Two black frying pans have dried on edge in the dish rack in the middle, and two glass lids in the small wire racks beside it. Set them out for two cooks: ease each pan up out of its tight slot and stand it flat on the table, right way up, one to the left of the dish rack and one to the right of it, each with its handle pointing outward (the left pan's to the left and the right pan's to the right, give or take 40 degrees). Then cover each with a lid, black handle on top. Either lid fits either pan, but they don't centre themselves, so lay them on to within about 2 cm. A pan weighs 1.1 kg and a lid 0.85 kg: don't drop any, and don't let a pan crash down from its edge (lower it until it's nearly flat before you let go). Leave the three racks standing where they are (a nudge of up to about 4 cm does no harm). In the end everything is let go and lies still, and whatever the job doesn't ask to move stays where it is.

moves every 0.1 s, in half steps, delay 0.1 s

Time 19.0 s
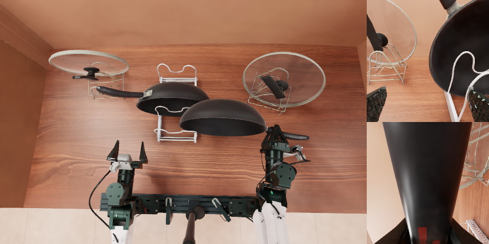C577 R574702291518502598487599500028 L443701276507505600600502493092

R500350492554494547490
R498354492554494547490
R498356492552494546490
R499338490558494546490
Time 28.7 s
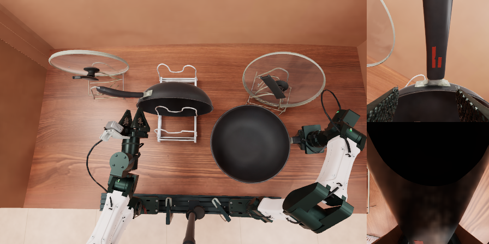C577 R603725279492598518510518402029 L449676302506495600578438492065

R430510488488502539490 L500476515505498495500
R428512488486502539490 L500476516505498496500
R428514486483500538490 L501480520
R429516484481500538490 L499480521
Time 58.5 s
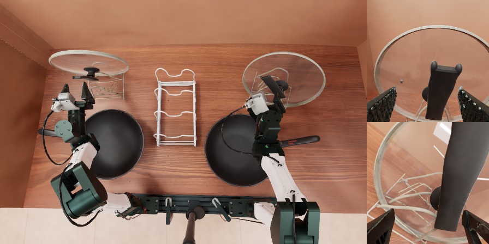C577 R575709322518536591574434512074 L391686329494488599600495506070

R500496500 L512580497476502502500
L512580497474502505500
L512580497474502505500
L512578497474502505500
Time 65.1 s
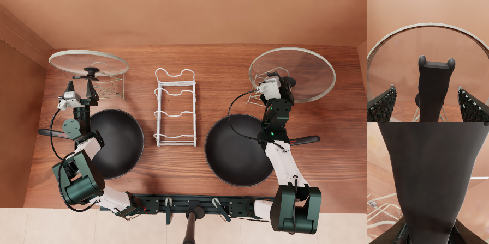C577 R586697333530521593573433491034 L394688333496479598600497503070

R492466502508498500490 L506584507476500502500
R492466502508498500490 L506582507476500504500
R493464504510498499490 L506582507476500504500
R493466504508498500490 L506582507476500502500
R493468504508498500490 L506582507478500502500
R493466504508498500490 L508582506478500502500
R492468502508498500490 L508582506478500504500
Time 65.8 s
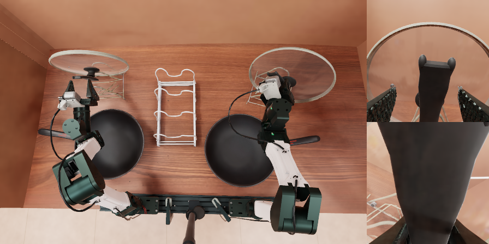C577 R586697333530520593573433491034 L394688333496479598600497503070

R493468504508498500490 L508582506478500504500
R492468502508496500490 L506584507476500504500
R492468502508498500490 L506584507476500502500
R492468502508498500490 L506584507476500502500
R493470504508498500490 L506584507476500502500
R493470504508496500490 L506584507476500502500
R493470504508496500490 L506584507476500502500
R493470504508496500490 L506584507476500502500
R493470504508498500490 L506584507476500504500
R493470504508498500490 L508584506476500504500
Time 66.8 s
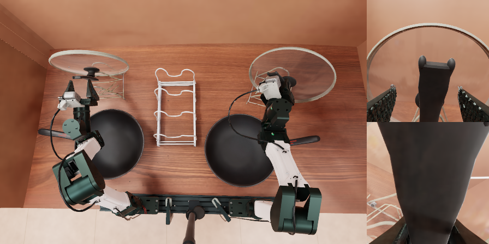C577 R586696333530520593573433491034 L394689333496481598600496503070

R493470504508498500490 L507570504481500505500
R492472502508498500490 L509562502483500505500
R492474502506498500490 L509562502483500505500
R494476502506498498490 L509562502483500505500
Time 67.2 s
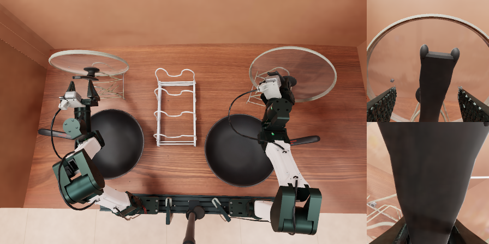C577 R586695333530519593573433490034 L394690333496482598600496503070

R496482501 L509562502483500505500
R496486501 L509562502483500505500
R494488502 L508554500485500504500
R494490502 L508540498489500505500
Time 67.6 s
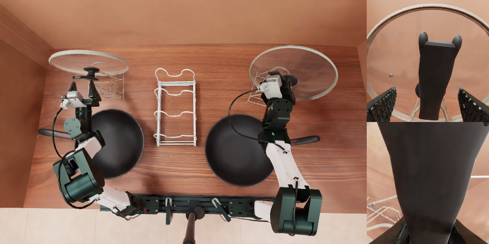C577 R586694333530518594573433490034 L394694334496486599600497504070

R494490502 L505524496495500504500
R494490502 L503516497
R494490502 L503516497
R496490501 L503514497
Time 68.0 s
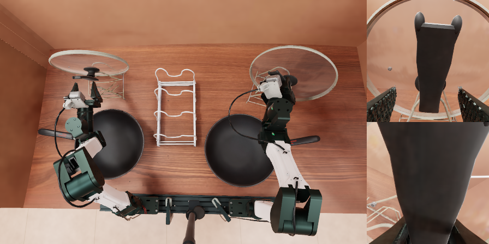C577 R586694333530518594573433489034 L395696334496488599600498504070

R496490501 L503514497
R496490501 L503514497
R496492501 L503512497
R496492501 L503510497
R497492503 L503506497
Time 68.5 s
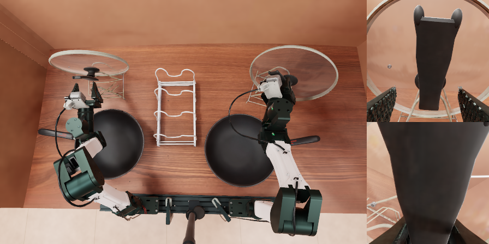C577 R586694333530518594573433489034 L395697334496489599600498504070

R497492503 L501504498
R496492501 L502504499
R496494501
R496494501
R496494501
R499500502501498502490 L502504529502502501500
R499504502499498504490 L501506558509502504500
R499506504 L498502567512502505500
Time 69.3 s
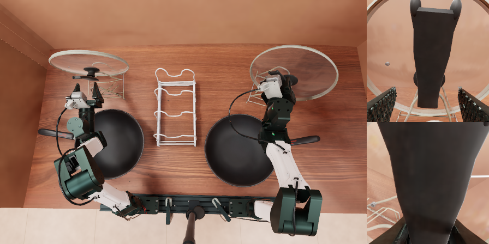C577 R586693333530518594573433489034 L396701337498489599600499502070

R501504512491498506490 L492484560512500505500
R501504520486496508490 L487470551512498505500
R505496532476498511490 L489468534512498505489
R509490541471498514490 L491480519507496502489
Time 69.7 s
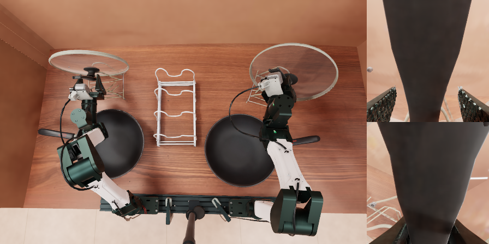C577 R586692335529526592575434495034 L396700345500484599600501500065

R509476547469500515490 L494488508502496501460
R506472554469500515490 L495486504502496501460
R500472560465500516490 L496448493506498500460
R495476566461500517490 L498410484511500501466
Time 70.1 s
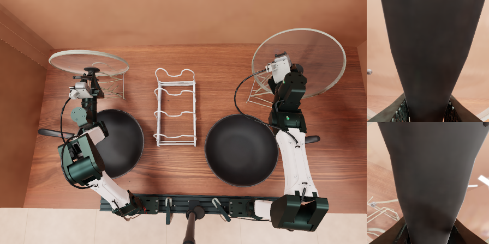C577 R586679341527543586579439505034 L396701346499484599600501501035

R488478541467500517490 L499396480511500501466
R479478514475500515490 L500386477515500502466
R477484492476500513490 L502376477520500505490
R472510472474502511490 L501374479525500508490
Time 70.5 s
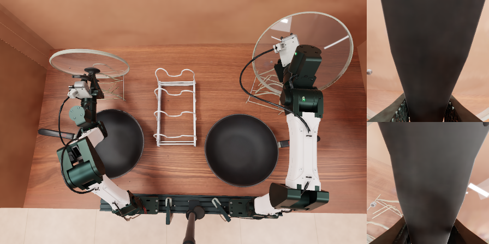C577 R585668342524554580583445513034 L396701345498491600600498502035

R464540460470500512490 L501376481525500510490
R458566445462500512490 L502376483527500509490
R470564456467500509490 L502376483527500509490
R473550455474502509490 L500376485527500509490
